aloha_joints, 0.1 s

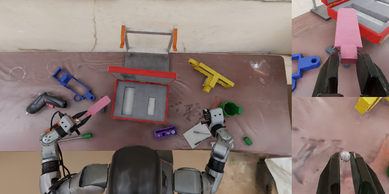R joints 3 -32 -30 -18 10 45 48, 242 -300 57, 73 18 -66, 26 -97 1, 12. L joints 26 58 25 -2 -46 -8 -63, 201 246 111, 62 -70 -35, -75 -66 -1, 20. Camera 158 2 860, 17 -1 -98, 4 -100 2
[0.446, 1.019, 0.428, -0.033, -0.811, -0.147, -1.098, 0.24, 0.050, -0.554, -0.519, -0.317, 0.171, 0.780, 0.834, 0.14]

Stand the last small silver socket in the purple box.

[0.446, 1.019, 0.428, -0.033, -0.811, -0.147, -1.098, 0.00, 0.152, -0.544, -0.498, -0.439, 0.181, 0.714, 0.893, 0.00]
